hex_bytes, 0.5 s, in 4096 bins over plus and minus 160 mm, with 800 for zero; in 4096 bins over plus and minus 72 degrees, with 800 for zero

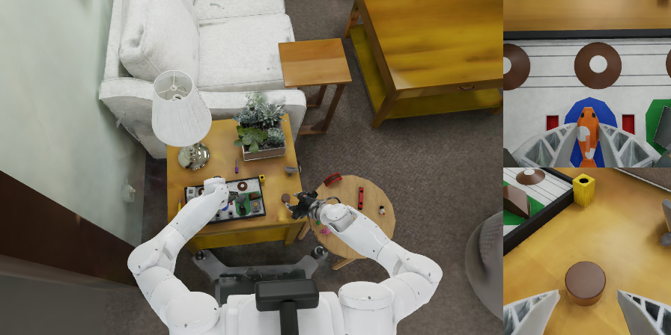R 167 1387 450, -51 71 49, 68 -1 73, 53. L -138 1382 457, -3 97 26, 99 0 14, 15. Camera 1433, -1 92 40, 100 1 0

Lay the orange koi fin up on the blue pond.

7F98097FD80080080080A7D57FE895800800800FFF
